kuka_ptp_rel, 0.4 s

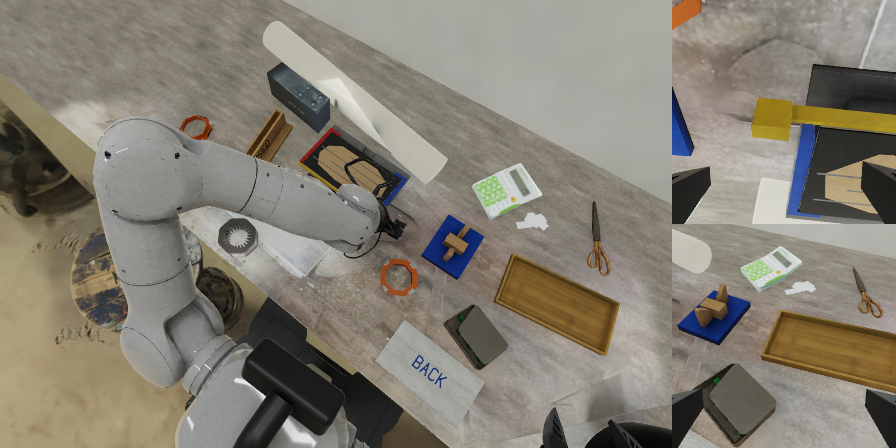R joints 6 49 21 -125 68 48 55, 260 -410 287, 75 32 -59, 40 -92 1, 89. L joints 124 71 -127 -119 -4 -1 -37, 441 71 144, 49 -6 -87, -1 100 -7, 90. Camera 119 -26 954, 28 20 -94, 57 -82 0

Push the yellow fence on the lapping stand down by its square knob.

R: GRIP(89.1)
L: PTP_REL {A1 -0.79, A2 4.91, A3 1.43, A4 0.47, A5 0.35, A6 -0.76, A7 2.59}
